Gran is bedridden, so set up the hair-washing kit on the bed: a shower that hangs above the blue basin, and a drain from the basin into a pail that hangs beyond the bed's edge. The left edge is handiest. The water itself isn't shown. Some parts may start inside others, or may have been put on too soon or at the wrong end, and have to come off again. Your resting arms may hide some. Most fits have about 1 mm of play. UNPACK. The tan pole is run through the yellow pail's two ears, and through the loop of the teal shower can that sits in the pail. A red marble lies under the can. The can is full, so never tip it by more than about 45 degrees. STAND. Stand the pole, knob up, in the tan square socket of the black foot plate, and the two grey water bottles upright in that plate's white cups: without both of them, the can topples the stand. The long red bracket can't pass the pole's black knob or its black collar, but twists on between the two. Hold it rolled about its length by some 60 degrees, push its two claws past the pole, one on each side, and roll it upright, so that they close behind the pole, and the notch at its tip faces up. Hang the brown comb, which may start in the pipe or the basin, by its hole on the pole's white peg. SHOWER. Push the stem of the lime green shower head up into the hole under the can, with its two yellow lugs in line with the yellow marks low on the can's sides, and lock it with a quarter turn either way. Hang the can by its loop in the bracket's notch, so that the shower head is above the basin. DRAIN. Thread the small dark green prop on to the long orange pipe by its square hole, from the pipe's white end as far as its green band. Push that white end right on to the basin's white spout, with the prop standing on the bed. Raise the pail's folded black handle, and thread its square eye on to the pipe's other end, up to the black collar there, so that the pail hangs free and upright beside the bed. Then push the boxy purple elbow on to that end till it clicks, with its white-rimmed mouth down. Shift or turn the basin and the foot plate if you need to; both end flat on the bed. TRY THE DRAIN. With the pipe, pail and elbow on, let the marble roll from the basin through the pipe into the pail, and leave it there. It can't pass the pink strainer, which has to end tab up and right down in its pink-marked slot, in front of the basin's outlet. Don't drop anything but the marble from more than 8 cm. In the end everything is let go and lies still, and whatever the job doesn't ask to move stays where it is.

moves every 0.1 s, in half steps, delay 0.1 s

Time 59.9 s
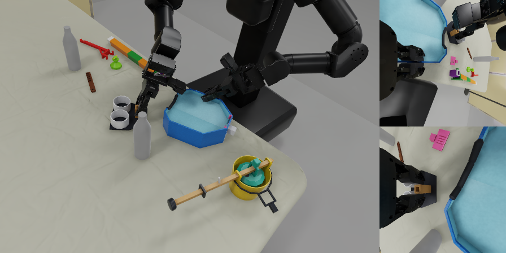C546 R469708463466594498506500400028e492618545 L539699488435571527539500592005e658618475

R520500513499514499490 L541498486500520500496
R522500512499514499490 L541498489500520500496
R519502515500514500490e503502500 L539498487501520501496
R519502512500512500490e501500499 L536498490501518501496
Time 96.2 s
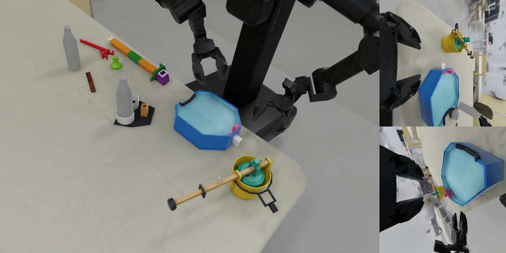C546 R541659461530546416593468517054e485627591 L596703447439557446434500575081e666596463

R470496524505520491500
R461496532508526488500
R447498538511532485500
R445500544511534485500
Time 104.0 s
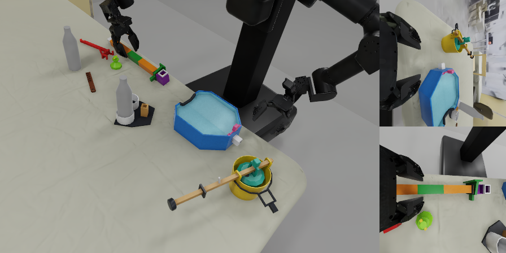C546 R448711571542590491433525430054e483614621 L596703447439557446434500575081e666596463

R506512500
R507516501
R508516500
R506514500
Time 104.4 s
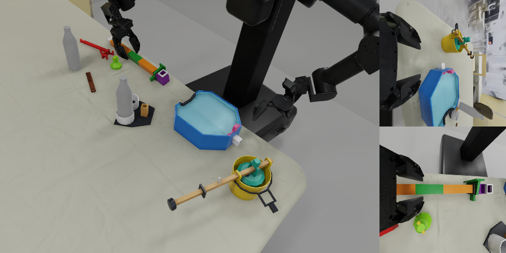C546 R449714570542590491433525430054e483615620 L596703447439557446434500575081e666596463

R504510498
R501504499500500500460
R500500500500500500460
R499500501500500500460
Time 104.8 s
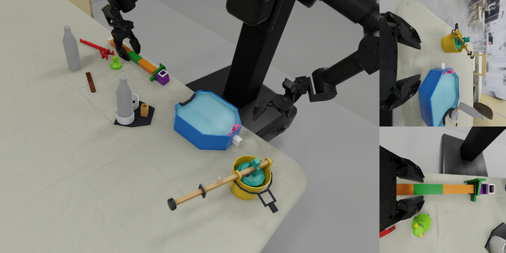C546 R450715570543590492433525430040e484616619 L596703447439557446434500575081e666596463

R500500500500500500468
R500500500500500500468
R500500500500500500468
hold
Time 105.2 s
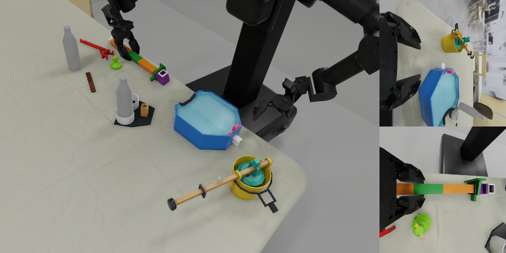C546 R450715570543590492433525430033e483616619 L596703447439557446434500575081e666596463

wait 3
L479484516501506499485
L459468532503514497485
L448460541506518497487
L473478526504510498493
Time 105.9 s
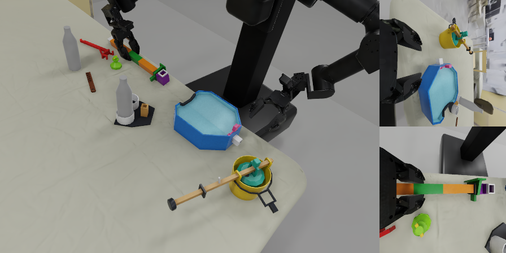C546 R450715570543590492433525430033e483616619 L590699451436559450438500579070e665593460

L473476526504510498500
L462470535504514496500
L448462541506518497500
L467476524503512500500
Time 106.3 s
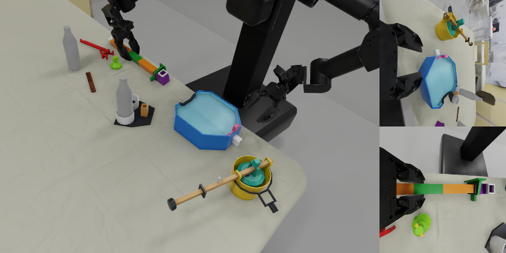C546 R450715570543590492433525430033e483616619 L583694458434562458446498584066e663588454

L468478522504512498500
L459474535508516494500
L450468536508518497500
R500482500 L447470536510520495500
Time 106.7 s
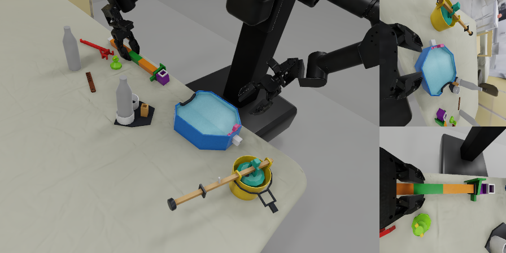C546 R450715570543590492433525430033e483615620 L576689465431565468454496589066e660584450

R500462500 L446472540512522493500
R497460500 L453474530508518497500
R497456494496498502490 L454478528513520495500
R503448491496498502490 L450480538517524491500
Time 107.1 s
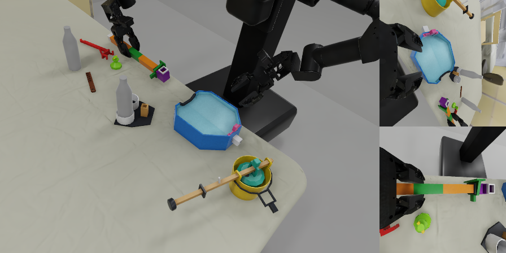C546 R450710571543590492433525430033e483613623 L566685472431570484467489594066e656579445

R498460493 L460478520508516497500
R501466482489498506490 L461480521514516497500
R508464471483496509490 L457484534522522491500
R510460460476494514490 L444474530524524492500
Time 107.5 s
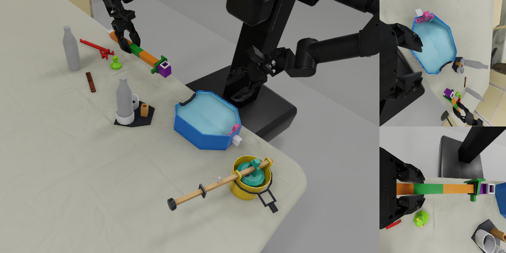C546 R451702568540591488433520428033e484609628 L559682480434575503480479596066e654576442

R514464450472494518490 L447474527525522494500
R514472459475494515490 L450474521527520495500
R514476467479494511490 L455474516528518493500
R510476469482496510490e503474520 L455472510528514493500
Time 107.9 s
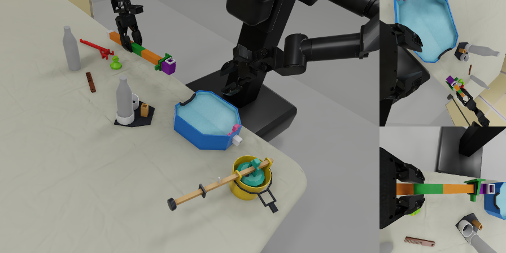C546 R454697560531591473435500424033e486603635 L551678487443576529493460591066e653582443

R509474467482496510490e503476520 L454470509530514495500
R513470457476494514490 L456468508531512496500
R517466447469494518490 L458466507532510498500
R519462444468492519490 L463466507534510496500
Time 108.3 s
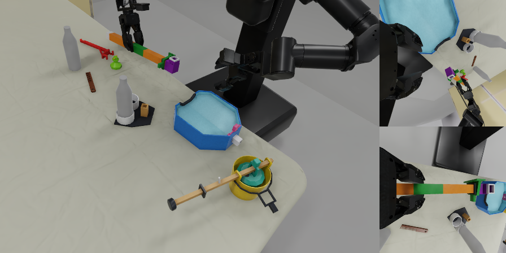C546 R456692552523589460437482424033e488600639 L544673491451570552499440580066e648598446

R521460443468492519490 L466466504535510495500e439560498
R521460440467492521490 L467466500535508495500
R521458440465492520490 L469468498535506495500
R519458441465492520490 L474470492534504496500
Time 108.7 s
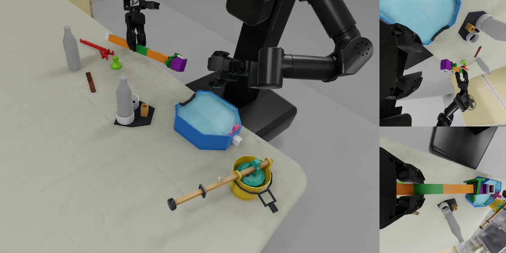C546 R459686541513580442446456428033e494600643 L538666493458555572501421561066e637609446

R519458441465494520490 L477470489535504497500
R521458440467494518490 L484478488528504496500
R521458440467492518490 L487484488521502498500e467492483
R519458439465492520490 L490486488520502497500e474486481
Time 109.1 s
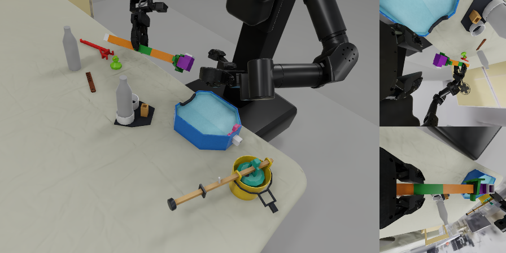C546 R463679529506566425458434438033e499604644 L534660492461537585501409541066e627613444

R519456439465492520490 L494492486518502495500
R519458441465494520490 L494488478525502496500
R516458441467494518490 L495488470534502496500
R515466451474494514490 L499498458534500496500
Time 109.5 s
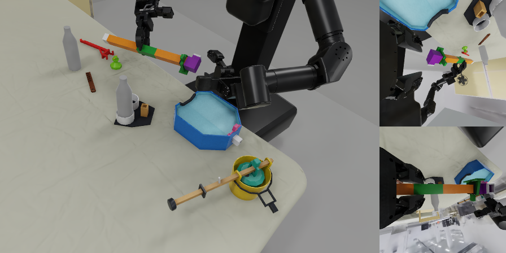C546 R467671518502547412472416454033e503610642 L533656488463521591500403523066e621612442

R509470462478496512490 L504506455531498496500e461488486
R509472467479498511490 L511514444532498495500e456488486
R509474467480496509490 L516518439532500495500
R505480480487498505490 L509518464517500497500
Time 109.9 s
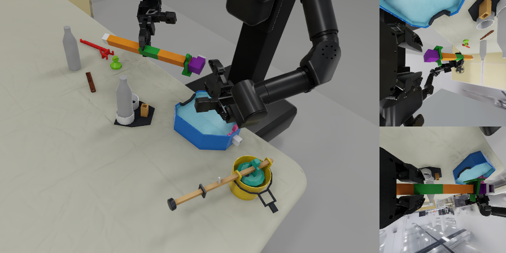C546 R470667510501534406481408467033e506615639 L534656477463497593499400496066e613612440

R505476474485498508490 L503512491
R507472466478496512490
R510470463479496511490
R504480479489498506490
